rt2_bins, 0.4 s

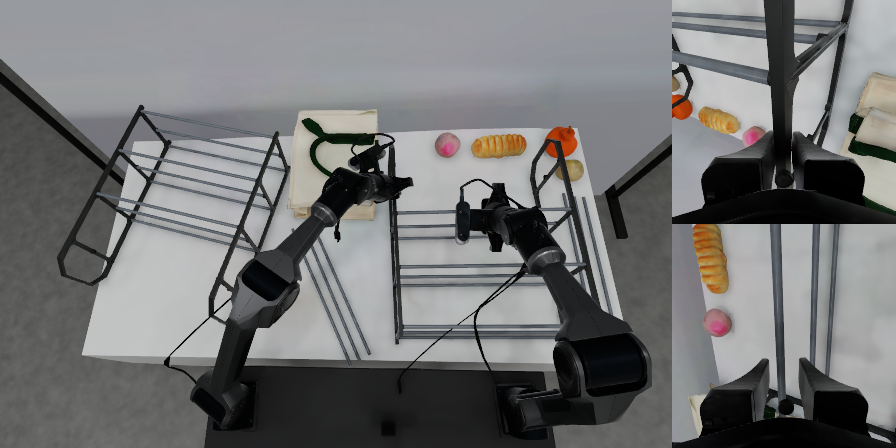R 404 -260 203, 50 -1 -87, -87 1 -50, 25. L 479 -54 179, 36 -44 -82, 1 88 -47, 13. Camera 18 7 1084, 38 8 -92, 2 -100 -8

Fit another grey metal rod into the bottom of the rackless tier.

0 118 47 148 152 152 51 191 128 128 128 128 128 128 255
